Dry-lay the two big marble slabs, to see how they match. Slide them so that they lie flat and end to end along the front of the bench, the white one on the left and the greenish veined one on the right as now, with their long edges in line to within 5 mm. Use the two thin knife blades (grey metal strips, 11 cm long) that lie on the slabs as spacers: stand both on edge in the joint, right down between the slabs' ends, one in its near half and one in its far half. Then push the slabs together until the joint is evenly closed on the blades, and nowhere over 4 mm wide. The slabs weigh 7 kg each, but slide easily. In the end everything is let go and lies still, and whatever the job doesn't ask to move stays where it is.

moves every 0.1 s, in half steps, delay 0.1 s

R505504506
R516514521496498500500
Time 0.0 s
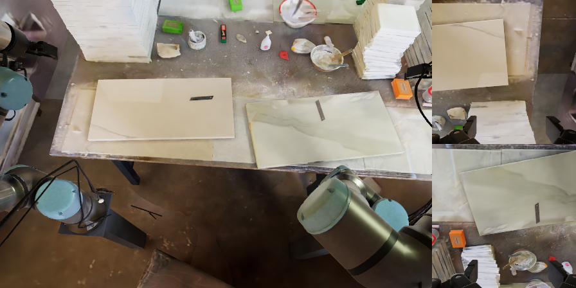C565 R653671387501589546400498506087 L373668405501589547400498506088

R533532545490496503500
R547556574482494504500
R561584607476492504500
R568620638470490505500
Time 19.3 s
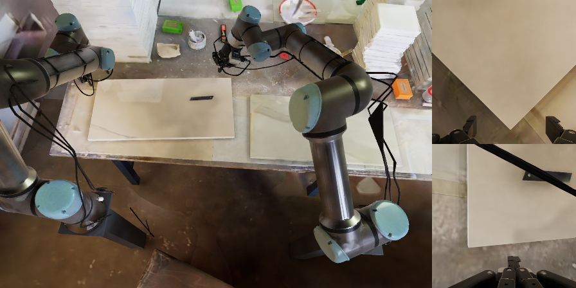C565 R507758466466594500406466498000 L374760454500600500431500428088

R494502499
R496502498
R496502498
R496502498
R496502498
R496502498
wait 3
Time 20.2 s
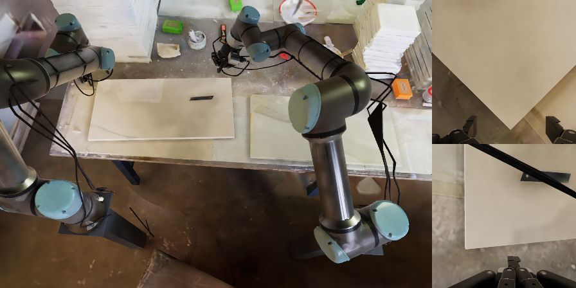C565 R506758465466594499406466498000 L374760454500600500431500428088

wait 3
R502508500 L500508498
R502516498 L502516496
R502526496 L503526494
R501532494 L505534491
R501534494 L505538493
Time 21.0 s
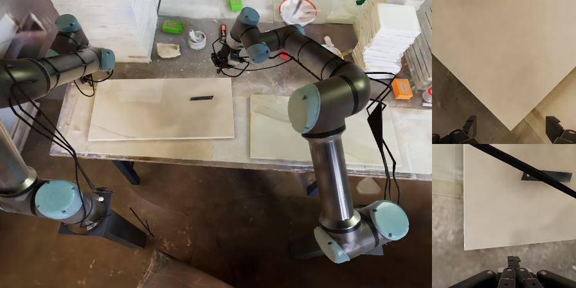C565 R506760465466594500406466497000 L374761454500600500431500428088

R501534494 L505540493
R499534494 L505540493
R499534494 L505540493
R501526494 L507532493
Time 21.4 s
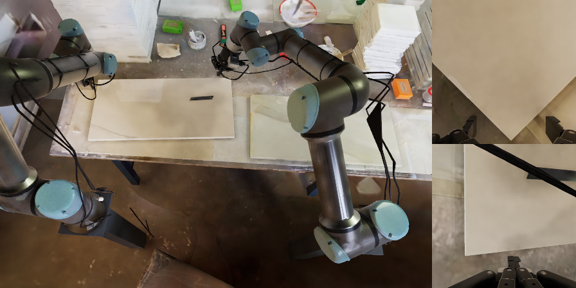C565 R506764465466594500406466497000 L375766453500600500431500428088

R501518492 L507522491
R501512490 L509514489
R501506490 L511508489
R506504483 L515506488
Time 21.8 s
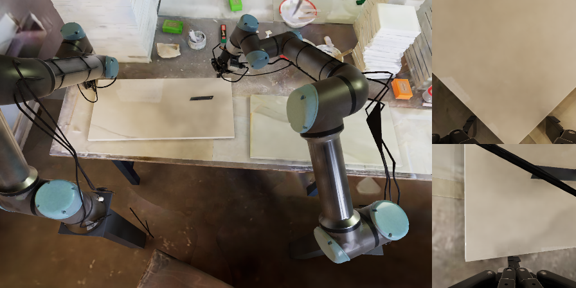C565 R506766464466594499406466498000 L376768452500600500431500428088

R514500479 L519504488
R520496476500502500500 L523500488500502500500
R525496471 L525500488
R527496471 L527500485498504500500
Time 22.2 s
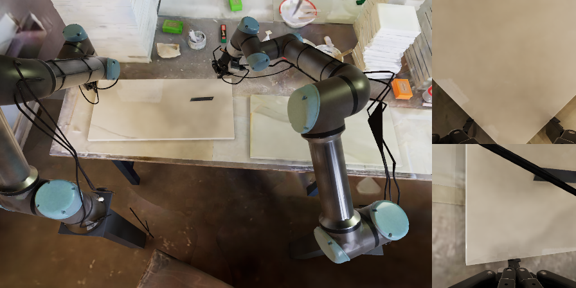C565 R507766462466594499406466498000 L377769451500600500431500428088

R529496471500504500500 L529500485
R529496471 L529500485498506500500
R529496471500506500500 L529500485
R529496471 L529500485
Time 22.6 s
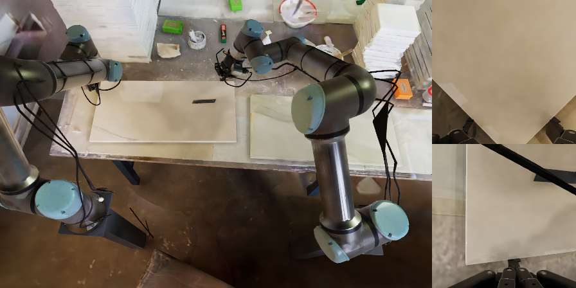C565 R510766458466594500406466499000 L380769450500600500430500429088

R529496469 L529498485500504500500
R531496469 L529498485
R531498469500504500500 L529498487500504498500
R524498478 L523498490
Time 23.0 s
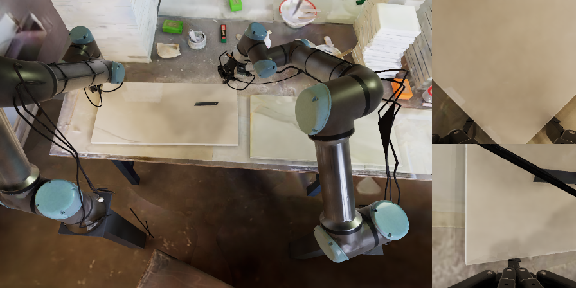C565 R513766455466594500406466500000 L383769448500600499429499430088

R522498478 L523500490
R522496480 L523500490500504500500
R518496482500504500500 L521500490
R520496482 L521500490
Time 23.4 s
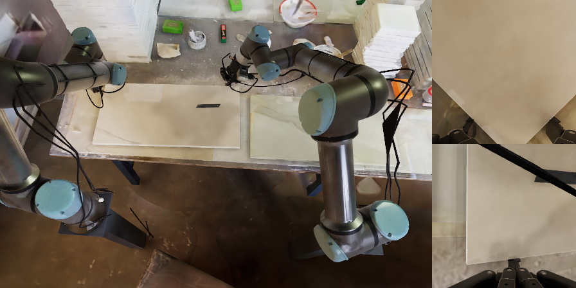C565 R516766452466594501406466502000 L386769447500600499428500431088

R518496482 L519498492
R518496482 L519500492500502500500
R517496484 L515498492
R515498485 L515500492
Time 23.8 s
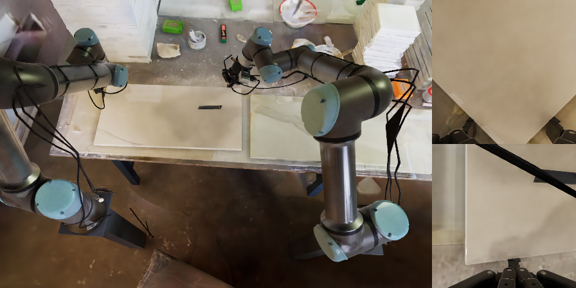C565 R518766450466594501406466503000 L388769446500600500427499431088

R515498486500502500500 L513500493500502498500
R513498487 L513500493
R513498487 L513500493
R513498489 L513500493
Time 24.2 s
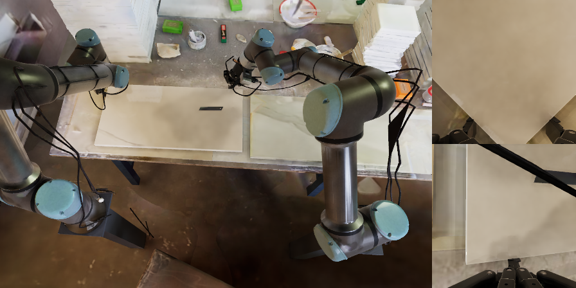C565 R519766448466594501406466503000 L389769445500600500427500432088

R511496491 L512500495
R509496491500502500500 L510498495500502500500
R509496493 L510498495
R509496493 L510498495
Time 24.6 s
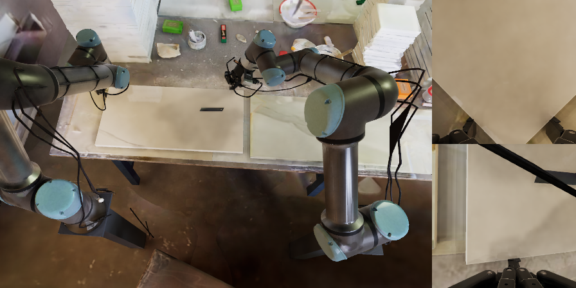C565 R520766447466594501406466503000 L390769445500600500427500432088

R509496493 L510498495
R509496493 L510500495
R509498493 L510500497
R507498493 L508500497
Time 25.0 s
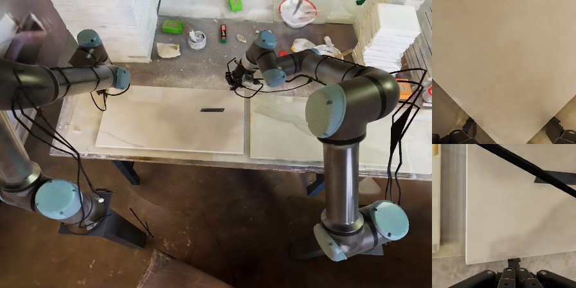C565 R521766446466594502406466504000 L391769445500600500426500433088

R507498493500502500500 L508500497
R507498493 L508500495500502500500
R507498493 L508500495
R507498493 L510500495
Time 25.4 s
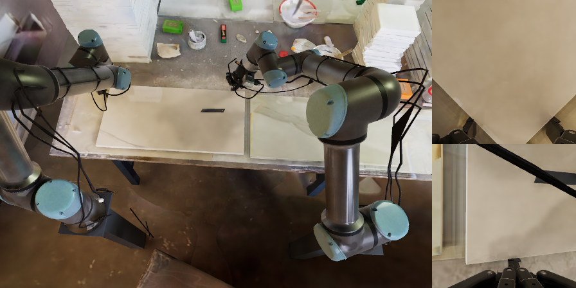C565 R522766445466594502406466504000 L391769444500600500426500433088

R509498493 L510500495
R509496493 L510500495
R508496495 L508500495
R506496495 L506500497
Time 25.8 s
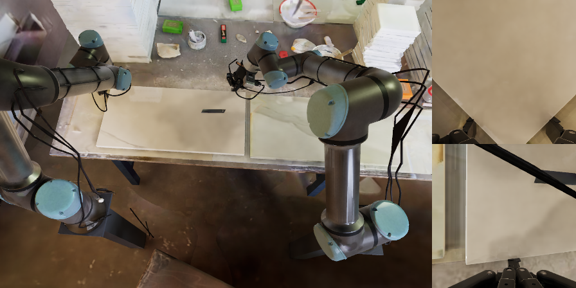C565 R522766445466594502406466505000 L392769444500600500426500433088

R504496498 L504500498
R504496500 L504500498
R504498500
R504498500
R504498500
R502498500
R502496500
R502496500
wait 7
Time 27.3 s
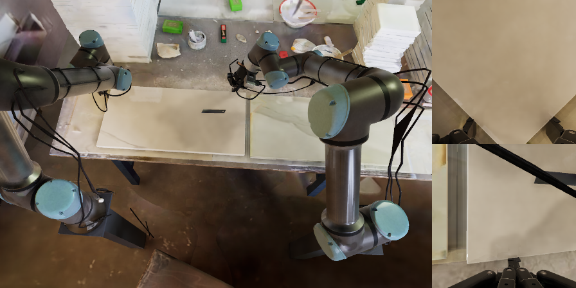C565 R523766444466594502406466505000 L392769444500600500426500433088

hold
R502502498 L506500495
R504502496 L507500491
R505502491 L509500489
R507500491 L511500485
R507500491 L511500485
R509500491 L513500485
R507500491 L511500485
